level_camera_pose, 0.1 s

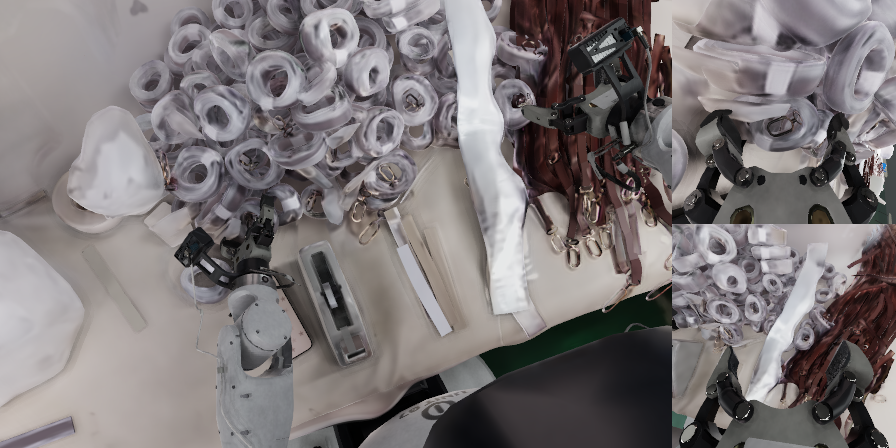R 315 704 355, -46 60 66, 82 1 57, 120. L -156 949 217, -14 47 87, 55 -70 47, 115. Camera 1002, 0 98 21, 100 0 0
R579676339454560566582501557120 L461737304486547587555430547115

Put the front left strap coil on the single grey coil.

L461738305486546588554430546074
